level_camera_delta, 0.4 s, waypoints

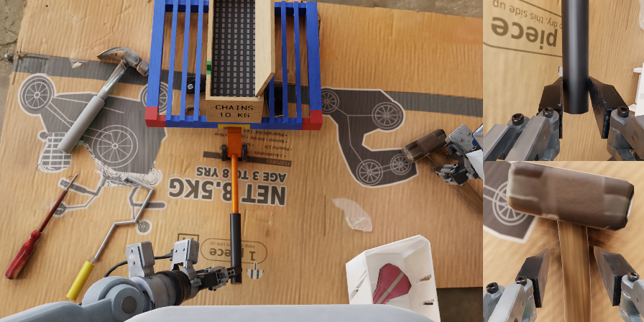R 418 1188 298, -23 94 26, 75 0 66, 42. L -15 1159 73, 63 74 23, 75 -66 9, 22. Camera 1219, 0 97 25, 100 0 0

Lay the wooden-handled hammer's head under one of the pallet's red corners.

R501496498500499499501 L487513491498501504478
